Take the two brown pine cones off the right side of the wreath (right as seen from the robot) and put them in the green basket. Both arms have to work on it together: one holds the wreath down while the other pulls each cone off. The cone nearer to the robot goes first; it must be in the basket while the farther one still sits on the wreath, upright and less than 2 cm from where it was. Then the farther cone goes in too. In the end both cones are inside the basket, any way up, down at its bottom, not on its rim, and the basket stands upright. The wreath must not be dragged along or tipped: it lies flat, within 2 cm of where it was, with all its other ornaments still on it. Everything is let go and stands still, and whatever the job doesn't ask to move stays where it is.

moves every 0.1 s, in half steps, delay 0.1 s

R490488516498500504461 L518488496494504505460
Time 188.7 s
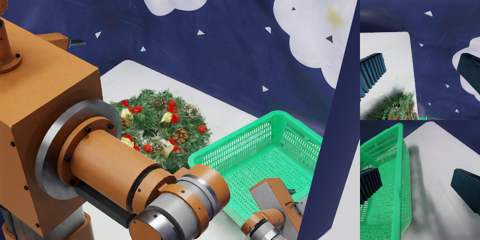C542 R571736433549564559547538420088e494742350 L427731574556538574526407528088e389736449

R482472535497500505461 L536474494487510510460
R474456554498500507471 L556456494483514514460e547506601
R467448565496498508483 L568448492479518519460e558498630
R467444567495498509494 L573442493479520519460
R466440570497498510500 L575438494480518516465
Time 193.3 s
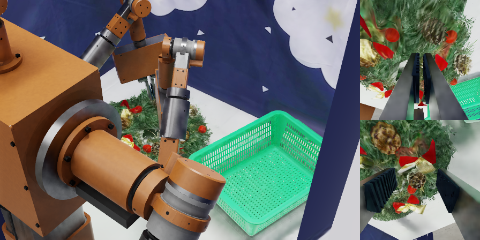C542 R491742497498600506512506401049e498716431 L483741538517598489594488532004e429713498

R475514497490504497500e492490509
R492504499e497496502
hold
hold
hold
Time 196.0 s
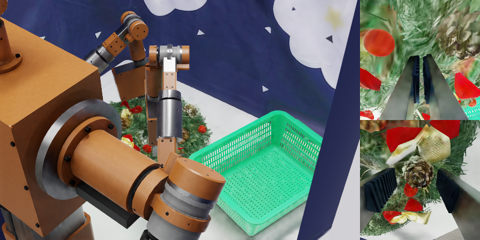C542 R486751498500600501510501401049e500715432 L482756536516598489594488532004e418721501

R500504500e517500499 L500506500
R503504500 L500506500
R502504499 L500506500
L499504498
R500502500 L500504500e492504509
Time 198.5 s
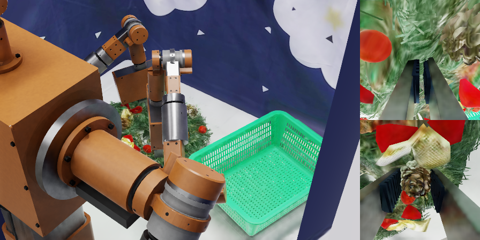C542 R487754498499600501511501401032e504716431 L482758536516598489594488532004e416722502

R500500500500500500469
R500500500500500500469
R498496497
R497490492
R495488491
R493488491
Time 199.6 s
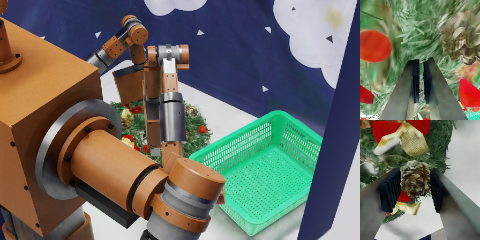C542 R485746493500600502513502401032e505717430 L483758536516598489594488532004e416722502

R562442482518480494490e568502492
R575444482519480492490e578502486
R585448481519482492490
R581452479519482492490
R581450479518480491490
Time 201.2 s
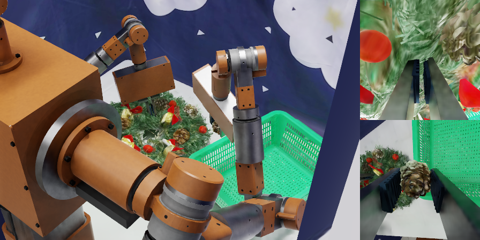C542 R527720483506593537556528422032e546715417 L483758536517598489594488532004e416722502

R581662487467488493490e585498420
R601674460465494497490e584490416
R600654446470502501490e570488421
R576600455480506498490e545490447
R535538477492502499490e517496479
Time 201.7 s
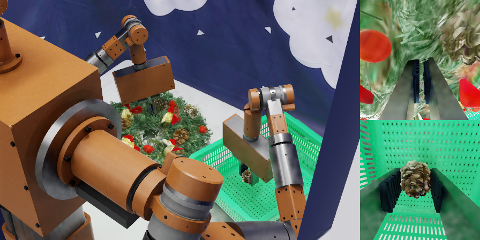C542 R548759475507599511561505421032e564714399 L483758536517598489594488532004e416722502

R506506495
hold
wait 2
R500512500
R500522500500502497490
R500514500500502497526
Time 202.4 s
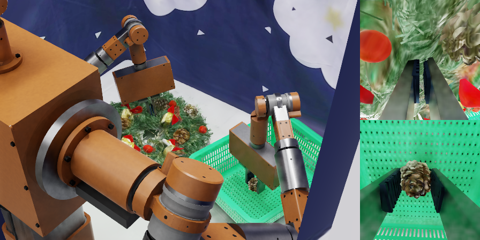C542 R551763475507599510561503421032e566714396 L483758536517598489594488532004e416722502

R497504500500500500526
R500500500500500500521
R500500500500500500509
hold
hold
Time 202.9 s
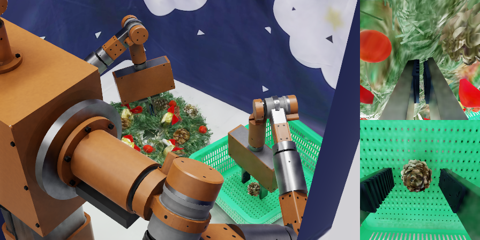C542 R551764474508599510561503421057e566714396 L483758536517598489594488532004e416722502

hold
R500478500502492499500
R500456500502482496500
R500430503504474492500
R499410506505468491500e512474521
R481416521507466489500e498478540
R459426538507466489500
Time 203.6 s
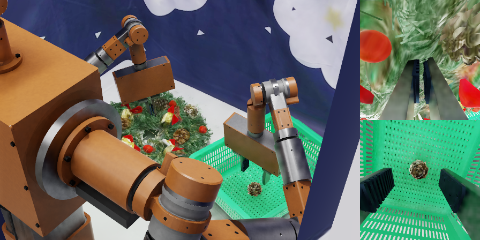C542 R550749475511598514577501436057e568709400 L483758536517598489594488532004e416722502

R446436545504466489500
R441446552504466489500
R441452552505468491500e457492562
R446456545505470493500e451500554
R469476525503484498500
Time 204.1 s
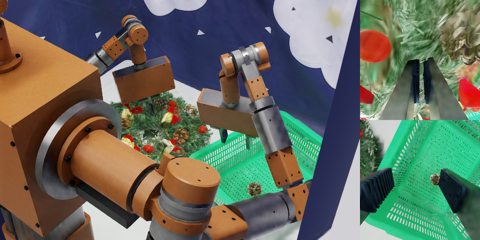C542 R536733487515596523593494463057e563703415 L483758536517598489594488532004e416722502

R492494506
hold
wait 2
R498500507e495500507
R489502524498500504500e481500521
R476506544495502507500e463498537
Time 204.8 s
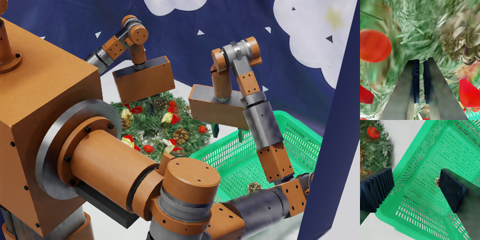C542 R532732490514596524594494467057e558703420 L483758536517598489594488532004e416722502

R462510561492500509500e444496552
R448514569490498510500e429494559
R437522565487498510500e419492562
R424528558483496511500e410488561
R416532546482494509500e408486555
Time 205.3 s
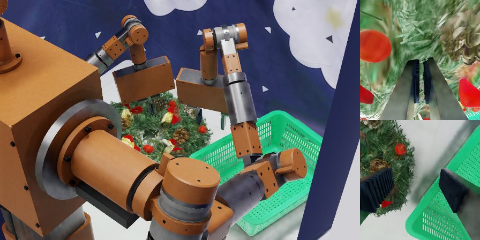C542 R520736506506599514595499468057e542702433 L483758536517598489594488532004e416722502

R421534532482492509500e415486544
R429532520485492507500e428486534
R439524510488492504500e443488525
R463514504491494502500e464492516
R484504502e485496507
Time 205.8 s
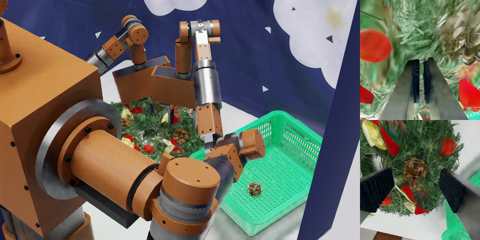C542 R503744513500600501597500474057e524699443 L483758536517598489594488532004e416722502

R496500501
hold
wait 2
R506508498
R510516497
R509520498
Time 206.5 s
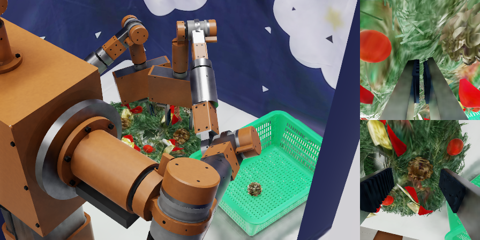C542 R502745513499600500597501475057e522699443 L483758536517598489594488532004e416722502

R506522498
R503522498500502500500e483518491
R502522499e478520492
R494522499
R497522500
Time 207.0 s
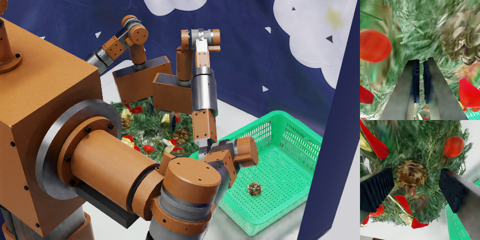C542 R504750513500600500596500474057e520702441 L483758536517598489594488532004e416722502

R499520498
R500516500
R500512500
R500508500e483510495
R500504500500502500460e485508497
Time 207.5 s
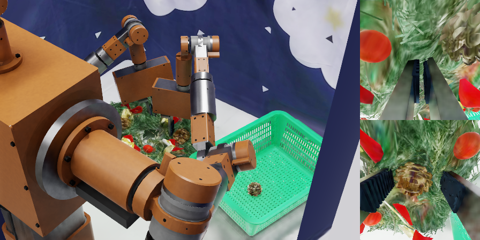C542 R504755513500600500596500474057e519704440 L483758536517598489594488532004e416722502

R496502498501502502460
R500500500500500500460
R502500499500500500465
R500500500500500500465
R500500500500500500465
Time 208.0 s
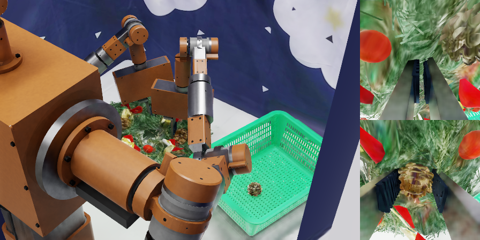C542 R503755513499600501596501474036e517705440 L483758536517598489594488532004e416722502

R500494500
R500488500
R502484499
R500482500
R500476500
R500472500
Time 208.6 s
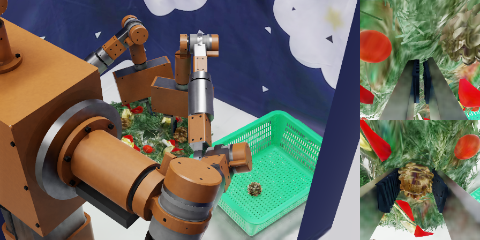C542 R503752513499600500596501474036e517704440 L483758536517598489594487531004e416722502

R507462499503502498490e491496505
R510454497508506497490e492502499
R533448484510510497490
R559444474512510496490
R570448470513512494490
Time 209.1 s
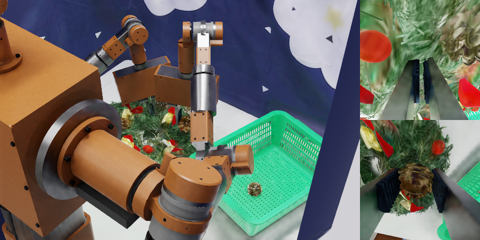C542 R508740510502600506595500469036e519704440 L483758536517598489594487531004e416722502

R572450468513512494490
R575450469515512493490
R576452468515512493490e533512477
R574452467513512494490e529510479
R569450468515512496490
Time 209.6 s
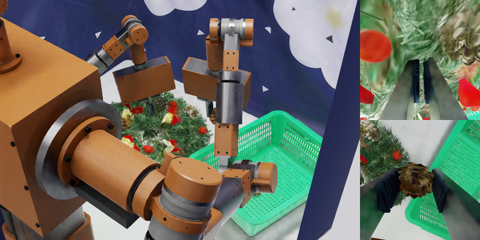C542 R528726502509598518591499458036e531707434 L483758536517598489594487531004e416722502

R566456471512512496490
R562460472511510494490
R534478485508506497490
R509494498
hold
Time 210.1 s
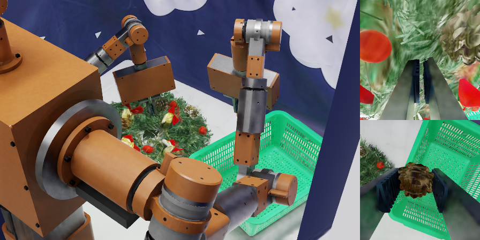C542 R543717495515595526587500450036e540708428 L483758536517598489594487531004e416722502

hold
R508518501497498500490e513504490
R534566501492494499490e538514465
R565626492486494501490e566524432
R583668470481498505490e582528407
R589678445481504508490e580524398
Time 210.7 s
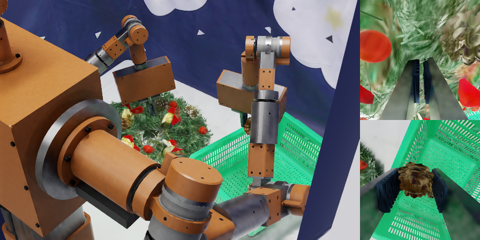C542 R550735496512597521589498455036e548710420 L483758536517598489594487531004e416722502

R585656430483508511490e568516405
R558600444489508509490e541508436
R526540472494506502490e516502475
R503506495
hold
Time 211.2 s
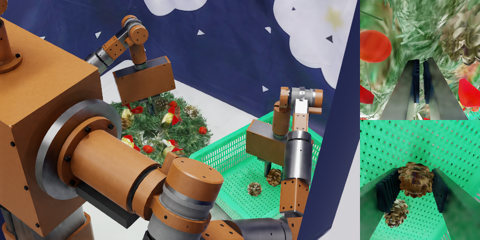C542 R565764483507599509587498450036e561714403 L483758536517598489594487531004e416722502

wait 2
R498508501
R500516503
R500514500
R500510500
R500506500500498500522
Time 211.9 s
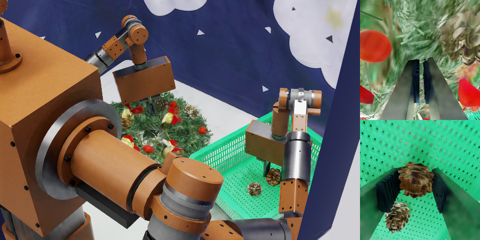C542 R565765484507599510587499451036e561714403 L483758536517598489594487531004e416722502

R500502500499498498522
R500500500500500500518
R500498500500500500506
hold
hold
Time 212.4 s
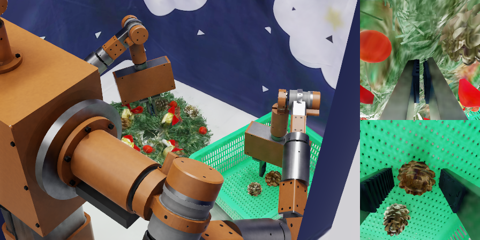C542 R565766484507599510587498451057e561714403 L483758536517598489594487531004e417722502

hold
R500476500503500498500 L497480500
R500452500506500495500 L497460500
R503424500508500494500 L501436504
R504402502509500493500 L501416507
R502396503513500490500e505484516 L490416523
R502396503513500490500e503484520 L481424538
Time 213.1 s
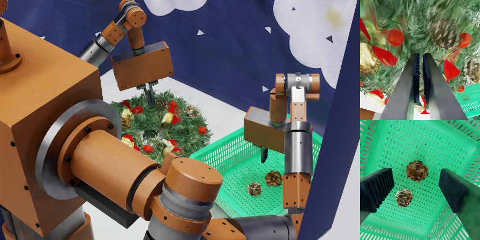C542 R565748484513598515587496451057e564711404 L481744537516598488594488532004e421717505

R498406504511500494500 L480434542502500499540
R498416504509500493500 L481440541503500500540
R501452504506500495500 L490466523500500500537
R502488503 L499492506500500500524
L500500500500500500512
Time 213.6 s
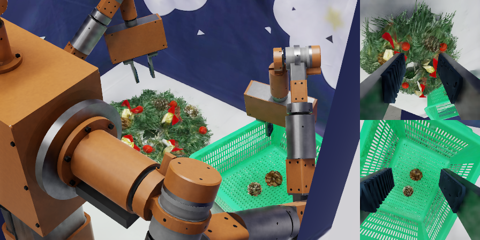C542 R565728485519595524587495451057e566706408 L477730545517598489594488532044e425710513

hold
hold
hold
hold
hold
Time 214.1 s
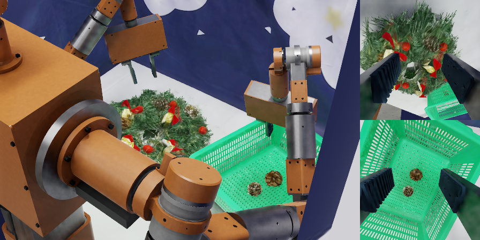C542 R565728485519595524587495451057e566706408 L477730545517598489594488532050e424710513

hold
hold
hold
hold
hold
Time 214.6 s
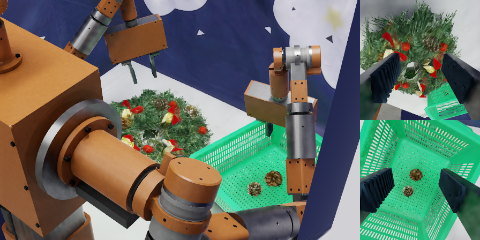C542 R565728485519595524587495451057e566706408 L477730545517598489594488532050e424710513

hold
hold
hold
hold
hold
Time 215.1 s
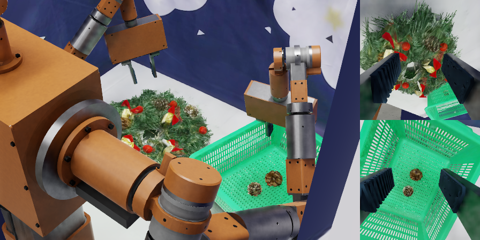C542 R565728485519595524587495451057e566706408 L477730545517598489594488532050e424710513

done
